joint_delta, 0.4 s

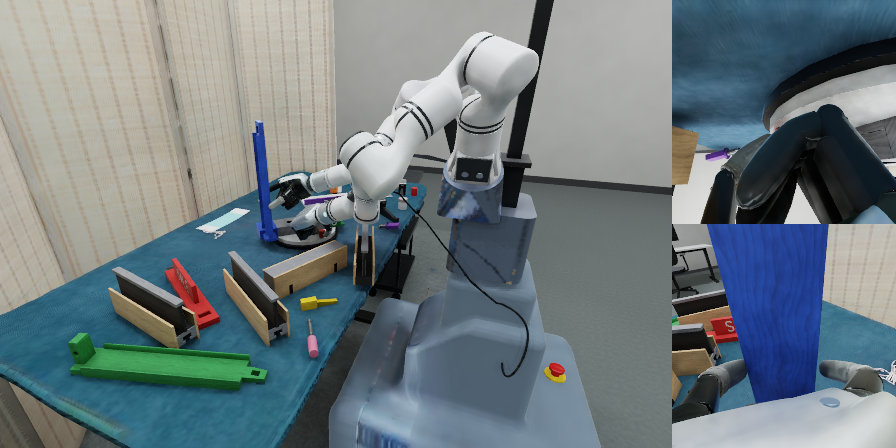R joints 116 -126 6 -31 46 61 7, 536 105 141, 52 80 -30, 82 -57 -8, 64, tips -4 83 136, -14 136 153, -15 87 76, -34 79 72, -51 80 66. L joints -42 -104 -23 -84 41 42 40, 400 31 35, -13 -69 -71, 98 -20 1, 18, tips 1 94 119, 21 115 148, 21 87 84, 37 78 73, 54 80 67. Camera 1 906 486, 34 -85 -40, -93 -37 -1

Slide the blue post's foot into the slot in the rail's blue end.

R515509515506515511487462t500501500i500499500 L500500500500500500500482t500500500i500499500
